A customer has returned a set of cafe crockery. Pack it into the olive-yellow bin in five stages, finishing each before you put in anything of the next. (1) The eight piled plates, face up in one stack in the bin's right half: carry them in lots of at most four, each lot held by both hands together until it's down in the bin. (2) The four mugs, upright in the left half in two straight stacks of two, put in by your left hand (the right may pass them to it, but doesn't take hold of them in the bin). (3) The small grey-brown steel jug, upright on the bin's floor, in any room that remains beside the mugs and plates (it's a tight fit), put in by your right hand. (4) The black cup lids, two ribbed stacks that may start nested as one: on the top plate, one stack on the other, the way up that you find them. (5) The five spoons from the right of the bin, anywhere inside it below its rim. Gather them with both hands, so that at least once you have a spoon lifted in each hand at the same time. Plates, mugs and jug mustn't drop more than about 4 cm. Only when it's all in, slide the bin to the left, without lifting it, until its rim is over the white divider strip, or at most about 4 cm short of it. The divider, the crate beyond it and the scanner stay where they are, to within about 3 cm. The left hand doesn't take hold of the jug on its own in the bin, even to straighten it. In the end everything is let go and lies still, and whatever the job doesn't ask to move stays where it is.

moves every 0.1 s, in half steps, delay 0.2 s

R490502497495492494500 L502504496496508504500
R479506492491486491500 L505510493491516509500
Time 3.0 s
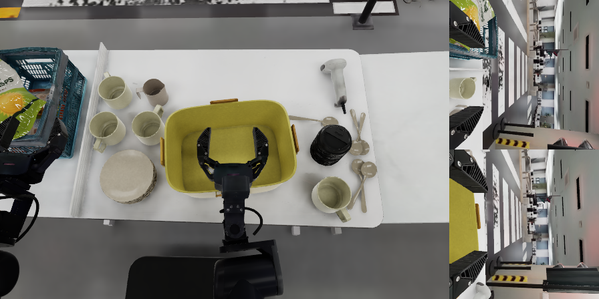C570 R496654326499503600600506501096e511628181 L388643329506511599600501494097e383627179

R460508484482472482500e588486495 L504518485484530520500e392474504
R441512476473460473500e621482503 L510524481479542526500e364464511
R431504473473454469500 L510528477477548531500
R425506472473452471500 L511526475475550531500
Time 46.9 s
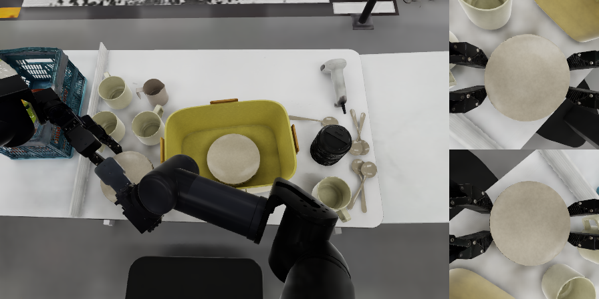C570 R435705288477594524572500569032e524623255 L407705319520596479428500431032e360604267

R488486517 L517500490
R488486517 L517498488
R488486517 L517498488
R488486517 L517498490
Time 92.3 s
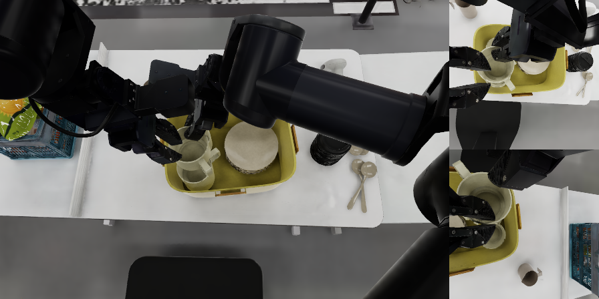C570 R471656320456590501502500600006e560574269 L470638301529596501504500400022e381560289

R500496504
R500496504
R500496504
R500496504
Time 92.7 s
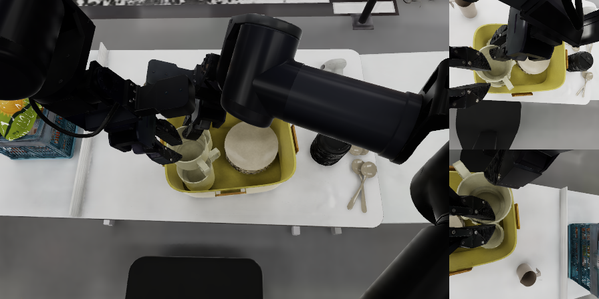C570 R471656320456590501502500600006e559574269 L470638301528596502504501400022e381558289

hold
hold
hold
hold
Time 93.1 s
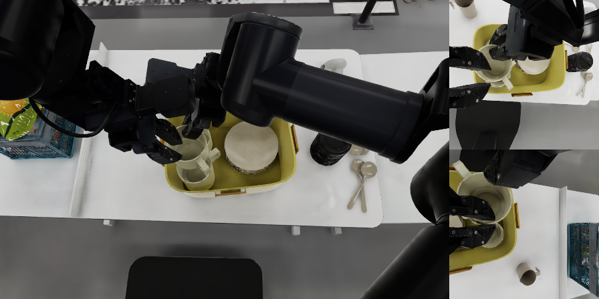C570 R471655320456590501503500600006e559574269 L470638301528596502504501400022e381558289

L502510498
L504522498
L506540495
L509550491e506514501
L509552489e508512501
L505546493
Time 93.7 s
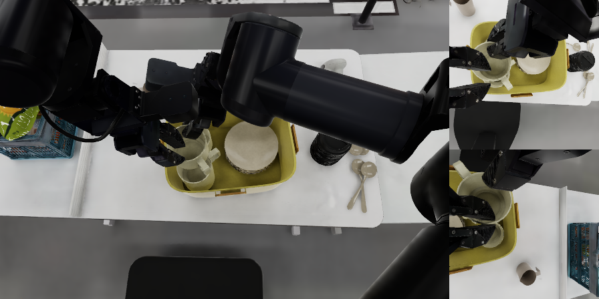C570 R471655320456590501503500600006e559574269 L471645300529596502504500400022e382560289

L508540499
L510536499
L508526499
L506520499
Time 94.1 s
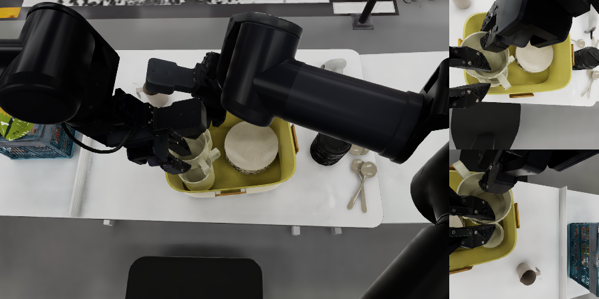C570 R471655320456590501503500600006e559574269 L473652300528596502504501400022e384563290

L504510500500502498478
L502504498500502498478
L500502500500500500487
L500502500500500502493
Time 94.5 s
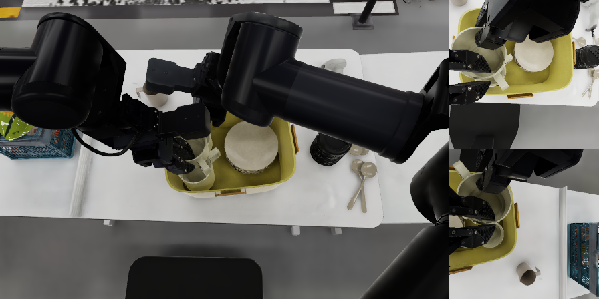C570 R471655320456590502503500600006e559574269 L474655300529596501504500400008e385565290

L500502500500500500493
L498502498500500500493
hold
hold
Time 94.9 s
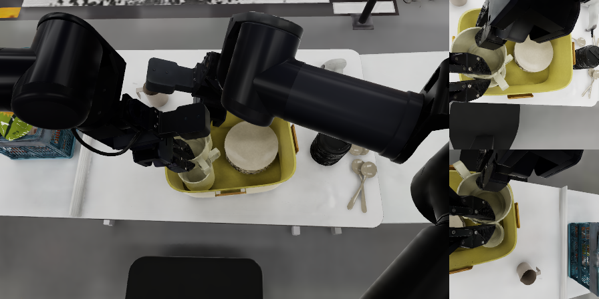C570 R471655321456590502503500600006e559574269 L474655300529596502504501400008e385565290

R498500498500500500514
R498500498500500500514
R500500498500500500512
R500502500500500500505
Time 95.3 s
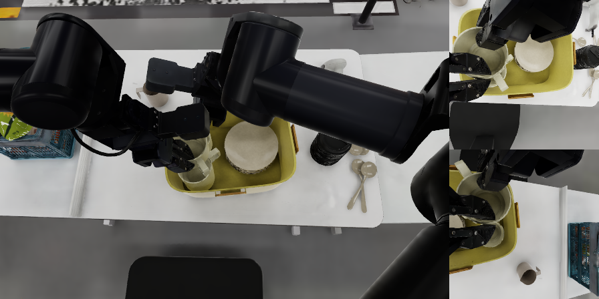C570 R471655321456590502503499600015e559574269 L473655300529596501504500400007e385565290

hold
hold
hold
hold
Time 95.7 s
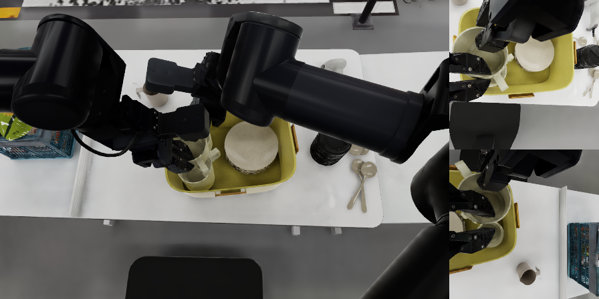C570 R471655320456590502503499600019e560574269 L473655300529596501504500400007e385565290

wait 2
R504492500
R508482499
R518464498
R524450499
R538450500500502500500
R552456498500504498500
R580480491500510496500 L503500510500490500494
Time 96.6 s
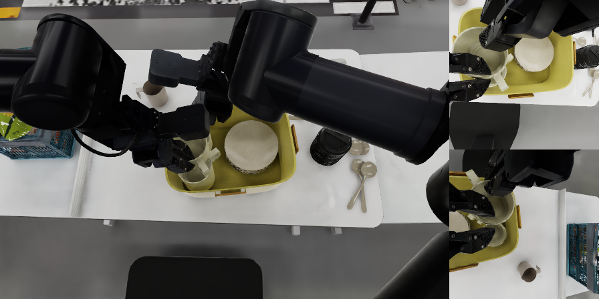C570 R477646320456590501503501600019e565570264 L473655300529596501504500400007e385565290

R597496486502512496500 L504500518500480500494
R612510480500514496505 L508504533498460500494
R616516475498514496505 L509506545498444500494
R618518475498516496506 L512506557500436500494
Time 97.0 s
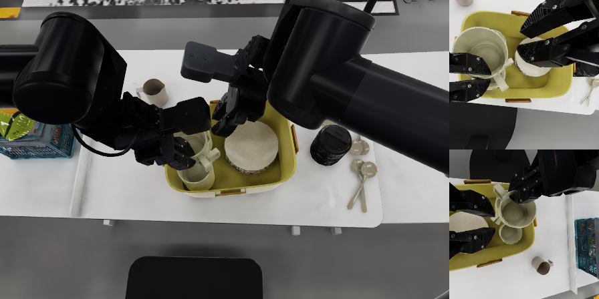C570 R495645318459591505511500599021e572567254 L474655303528596506520500402007e386567289

R616518475498516496500 L512506559500432500494
R618518475497514494505 L512508557498432500494
R618520475497514494500 L508510555498432500494e519544494
R618520475500516496505 L510510553500436500494e521548492
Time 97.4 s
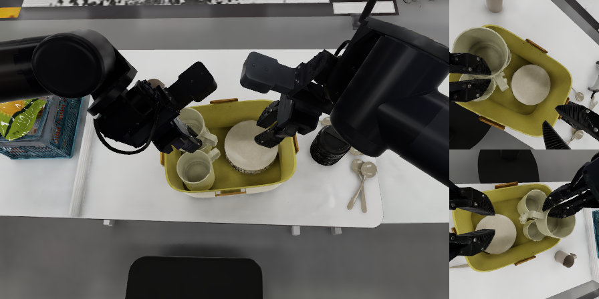C570 R519648313462592508521500598027e580565237 L477654316522596519565500424007e389573289

R620520475500518496500 L513508545498438498494
R616518475498516496500 L511506531498456498494
R610518478498514496500 L506506521498472500494
R583514483498512496500 L503504510498486500494
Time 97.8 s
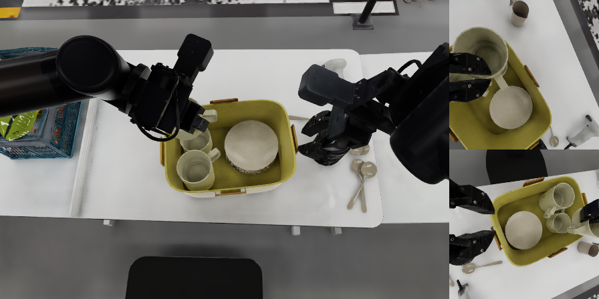C570 R543652309466593512531499595031e583563225 L479655326513596527590500457007e393579288

R555510486498508496500
R523504493
R510502497 Le500492502
Le500492502
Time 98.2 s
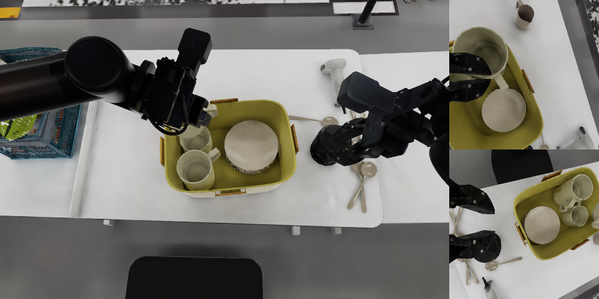C570 R555654307469594513536499593031e583562220 L479656327511596527593500463007e394580288

hold
hold
hold
L500506498
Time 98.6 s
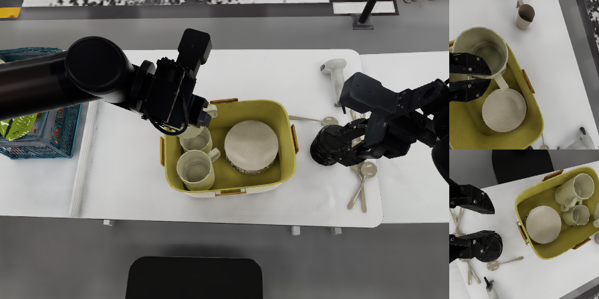C570 R555654307469594513536500593031e583562220 L479656327511596527593500463007e394580288

L500510498
L500522500
L500532498
L500538496
L500540496
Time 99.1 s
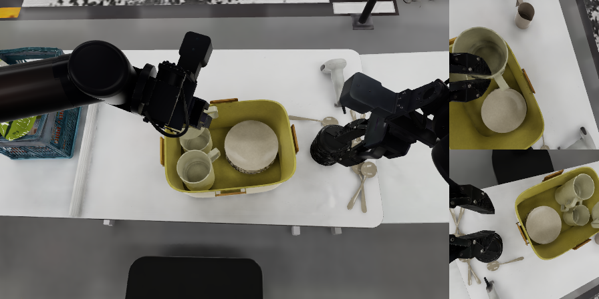C570 R555654307469594513536500593031e583562220 L479660327511596527593500463007e395582287

L500540498
L498540498
L498540498
L498540496
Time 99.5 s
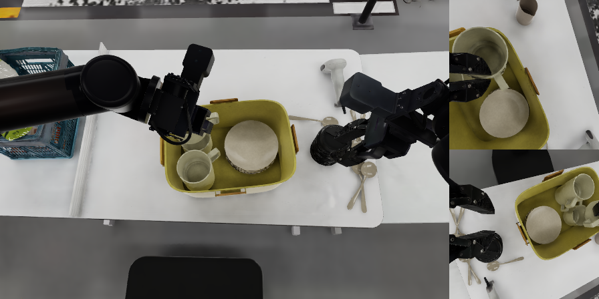C570 R555654307469594513536500593031e583562220 L480667327511596527593500463007e396584286

L500538496
L500538498
L500534498
L498532498e507524489
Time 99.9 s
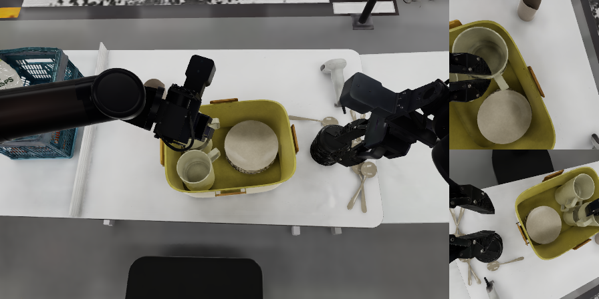C570 R555654307469594513536500593031e583562220 L480674326511596527593500463007e397588285

L498528498e505524489
L500524496
L502516498
L500512498
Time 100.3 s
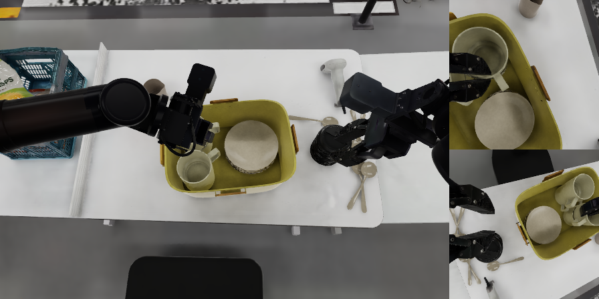C570 R555654307469594513536500593031e583562220 L479680326511596527593500463007e398591284

L500508498500500500516
L498506498500500500516
L498506498500500500513
L498504498500500500505
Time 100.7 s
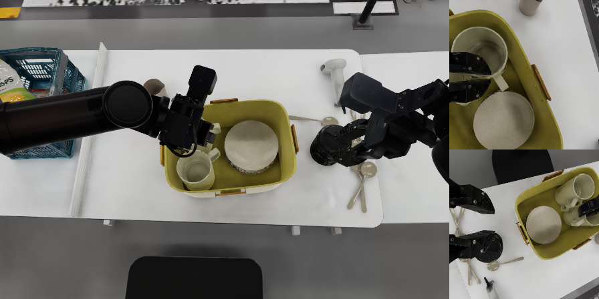C570 R555654307469594513536500593031e583562220 L480681326511596527593500463017e399592284

L498504498
hold
hold
hold
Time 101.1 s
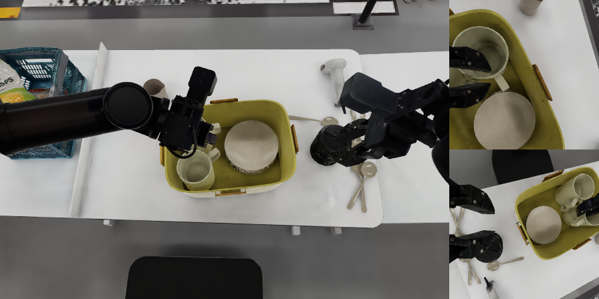C570 R555654307469594513536500593031e583562220 L480681326511596527593500463022e399592284

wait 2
L500490500
L500482500
L498458504
L497440506
L481440530506510497500
L467448548508516495500
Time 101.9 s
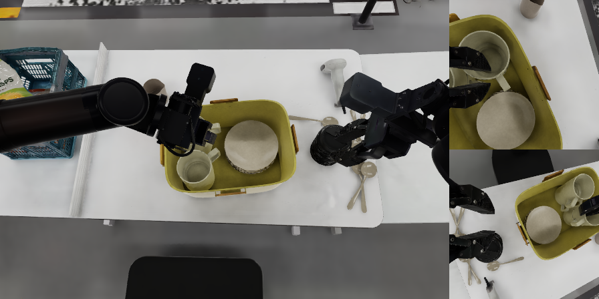C570 R555654307469594513536500593031e583562220 L479675326511596527593500463022e396589285

L440466575511520493500e442474506
L429478588515528490500e438478503
L417488589513526491500
L419486591513526491500
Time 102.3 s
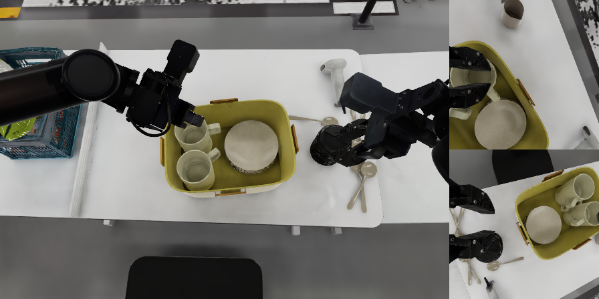C570 R555654307469594513536500593031e583562220 L468669339521593531585498448022e386583286

L417490591513528493500
L415492592513526495500
L419496585513524495500
L422502583513522493500
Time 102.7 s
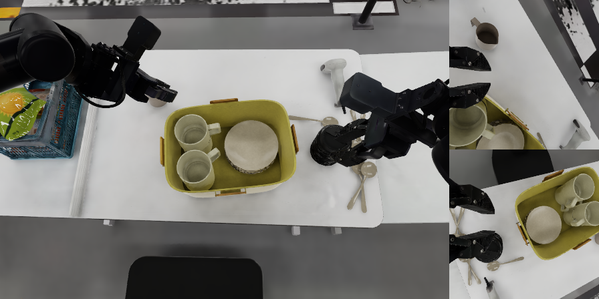C570 R555654307469594513536500593031e583562220 L453667358535587533572498430022e376578286

L444528558510516495500
L460550539506508499500
L485570512
L494576501e527554491
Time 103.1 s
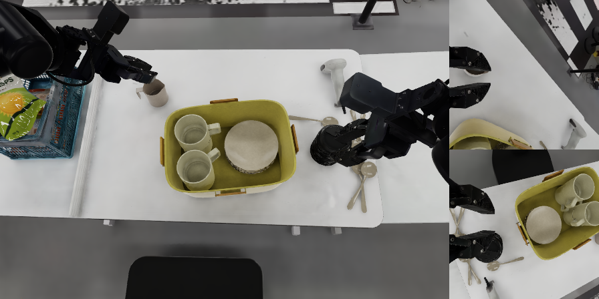C570 R555654307469594513536500593031e583562220 L441673371544583535562501421022e375580285

L498560496e521546492
L504538496
L502514504
L502504502
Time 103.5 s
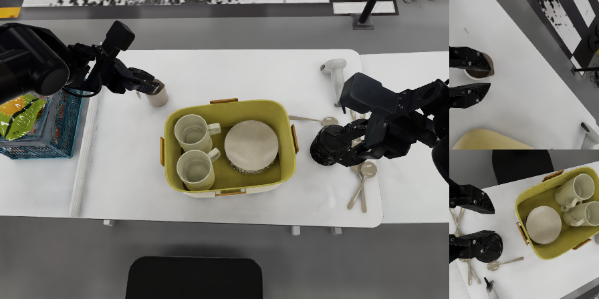C570 R555654307469594513536500593031e583562220 L440683371543583535562501421022e378586284

hold
hold
hold
L502510500
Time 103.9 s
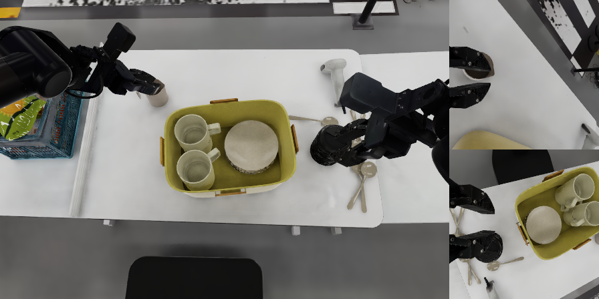C570 R555654307469594513536500593031e583562220 L440684371543583535562501421022e380588284

L502522500
L502538498
L500548498
L496546496
L494538497
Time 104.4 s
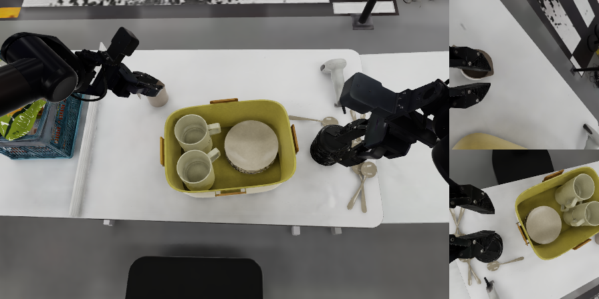C570 R555654307469594513536500593031e583562220 L442690371544583535562501421022e383590283

L496526498
L498520498
L498510500500500500479
L498504500500500500479
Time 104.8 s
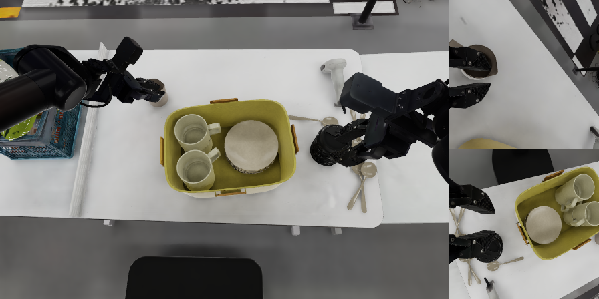C570 R555654307469594513536500593031e583562220 L441695371544583535562501421022e387594282

L498502500500500500487
L498502500500500500493
L500500500500500500493
L500500498500500500493
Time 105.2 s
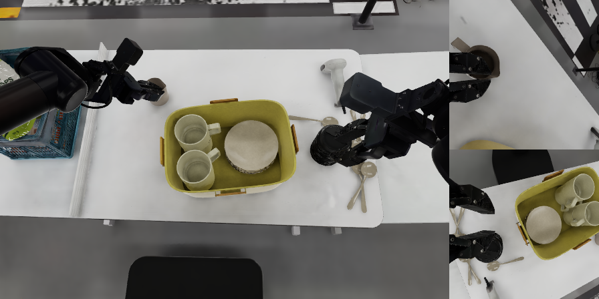C570 R555654307469594513536500593031e583562220 L441696371544583535562500421008e388595282

L500494498
L498486498
L491476477500498500493
L489468455500496500493
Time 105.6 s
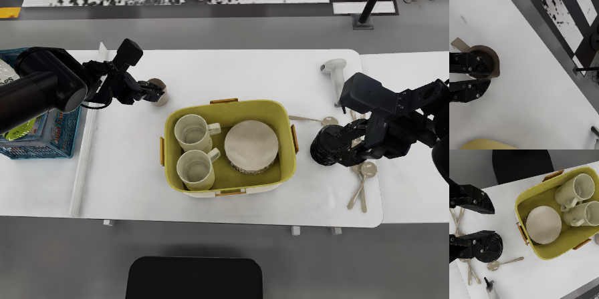C570 R555654307469594513536500593031e583562220 L441695370543583534562500421008e383594282

L487476415500494498493
L490482388500494496493e380510449
L484494369498494496493e388522434
L486492369500492496493
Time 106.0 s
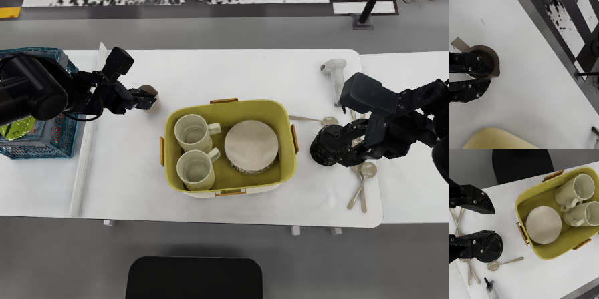C570 R555654307469594513536500593031e583562220 L435692356540584537566502425008e365592277

L484494367500494496493
L482496367498494496493
R482502500 L480496367498492498493
R464504500 L480496367500492498493e439510420
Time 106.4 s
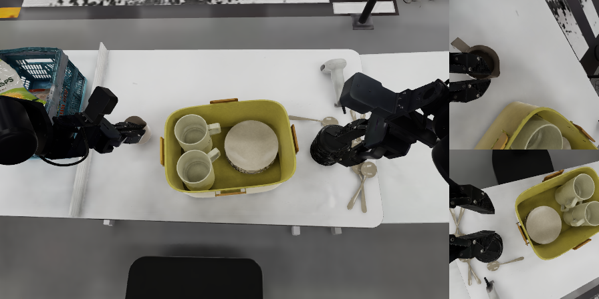C570 R555654307469594513536500593031e583562220 L429691330538583540571501430008e346594263

R420506503500496502500 L484506385498494496493e454512426
R390506506500494502500 L486512407498494496493
R370506506500492502500 L492514449
R368506506500492500500 L497522472
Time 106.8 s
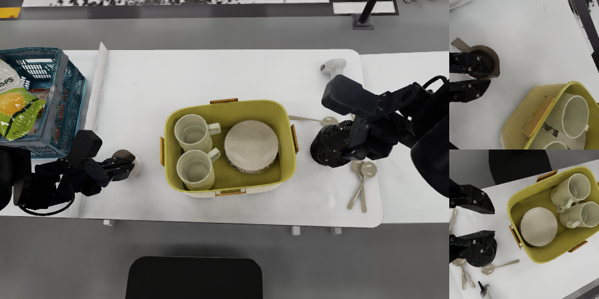C570 R542656307469594512537500593031e582563225 L424692307536583542575501434008e337596250

R366506504500492500500 L499516492
R366506506502492502500 L500512498
R368506506502492502500 L502506500500500500514
R370508504500492500500 L500506496500500500513
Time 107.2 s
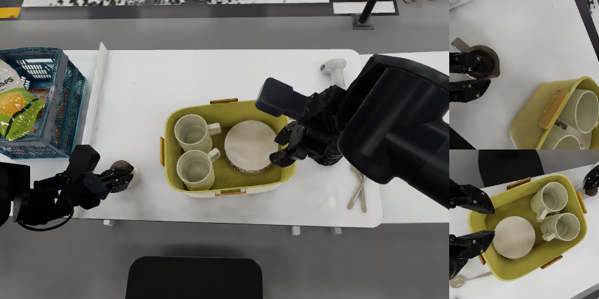C570 R516658308468594512534500594031e579567239 L424695304537583542575500434008e335597247

R370508504500492500500e445552590 L498504496498500500511
R368508504500492500500e435560587
R365510502498494504500 L498488500
R368508506500494502500 L500478502
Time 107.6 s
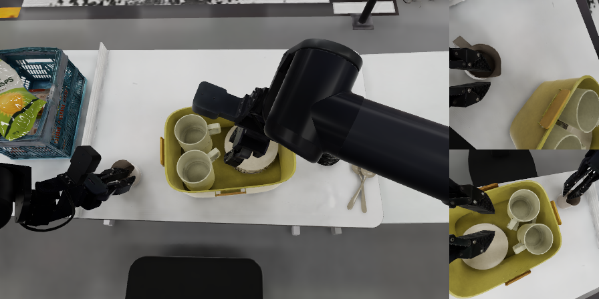C570 R490660309469594510529500596031e568575258 L424696303537583542575500434020e335596247

R370510506 L494456505
R366508504500494502500 L487438505502502502500
R370510504498494502495 L459424508502510502500
R372510504498496502495 L437420509500516502500
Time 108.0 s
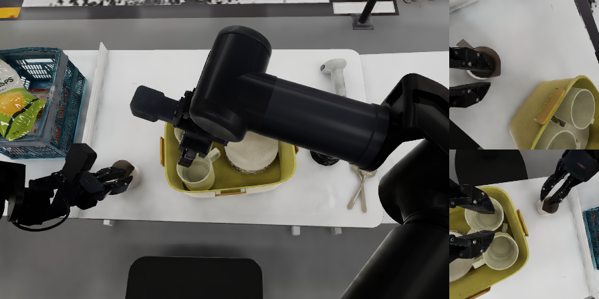C570 R463662310468594509526499597031e549584273 L422689303536584541575500434020e332591245

R370510504500496502495e389508548 L407418514500518504500
R370510504500496500500e386494542 L401416513500522502500
R380514507500494498500 L391416516500522504500
R384516504 L393416514500522504500
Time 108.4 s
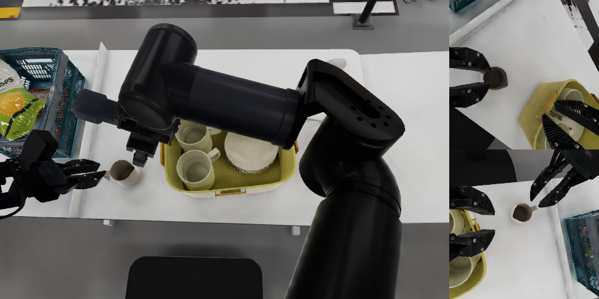C570 R436665311467594508523500597026e527589282 L405674303541585533564499423020e324578237

R414536503 L397420515500520504500
R440552500500498500500 L401426513500518504500
R475572497e472510497 L427444512500512504500
R493578495e487516493 L449462512502508504500
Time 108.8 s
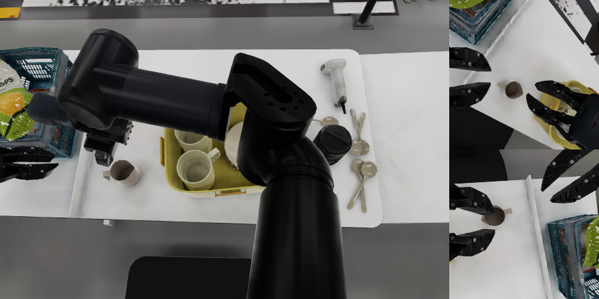C570 R418671312467594507521500598026e510590285 L384658304544586524550499413020e319566224

R508564499 L479480506
R501544494 L490492505
R495520494 L502496502
R498506496
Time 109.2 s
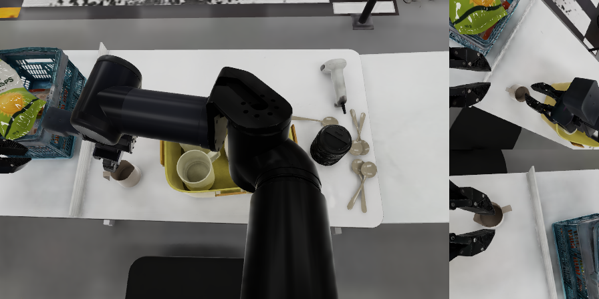C570 R417683312467594507521500598026e506592284 L378654305543587524547500412020e318563220

R496500498
R496500498
hold
hold
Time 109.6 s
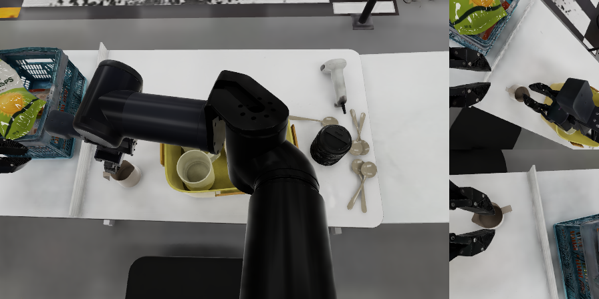C570 R417684312467594507521500598026e506593284 L378654305543587524547501412020e318563220

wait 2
R500508504500508500500
R503518510500518500500
R505532508498520502500
R505544506498518502500
R504544502500510500500
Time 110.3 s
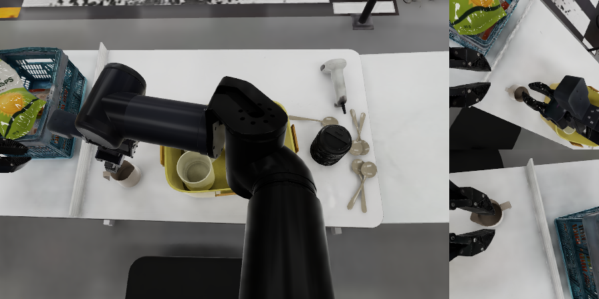C570 R417688313467594510530500596026e505596282 L378653305544587524547501412020e318563220

R500536500
R498526498
R502520498
R502510498498500500474
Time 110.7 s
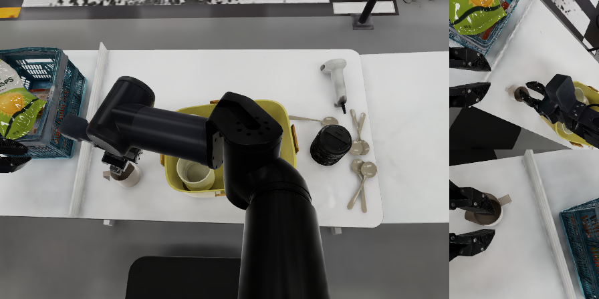C570 R418695314468594512534500594026e504600280 L378653305544587524547501412020e318563220

R500502500498500500474
R500500502500500500484
R502498500500500500494
R500498500500500500494
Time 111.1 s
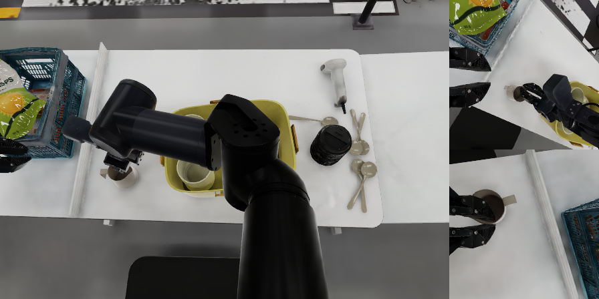C570 R418697314468594511534500594007e504601280 L378653305544587524547501412020e318563220

R500498500500500500494
R500490500
R500482500
R498452504
R501426506
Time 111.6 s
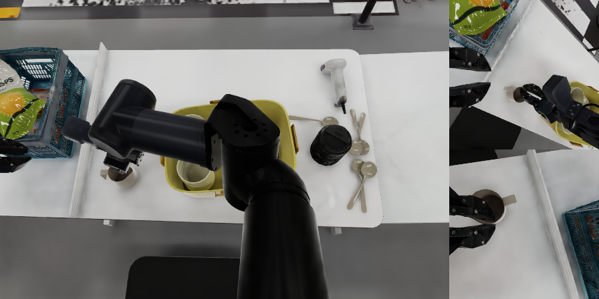C570 R418695313468594511533500594007e505600280 L378653305544587524547501412020e318563220

R495396509
R495380509
R495372511
R499372510
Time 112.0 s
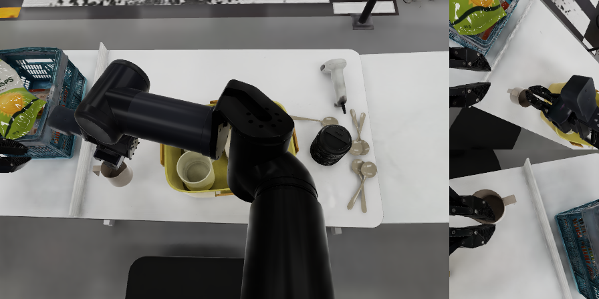C570 R418678312469594510534501594007e507595283 L378653305544587524547501412020e318563220

R523396506502494502494
R547420505502490502494e556438520
R587458501502486500494e596436512
R611482502504480500494
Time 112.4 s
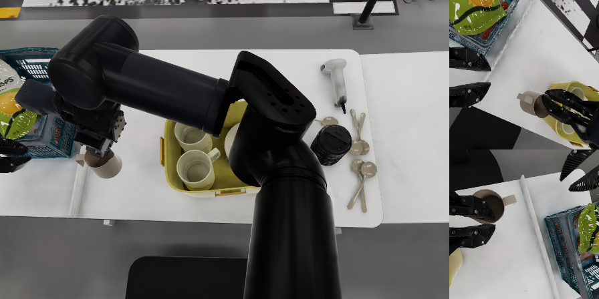C570 R423657312467594508530502595007e514586285 L378653305544587524547501412020e318563220

R626498493502476498494
R621496487502476500494
R623498487502478500494
R625500487502478498494
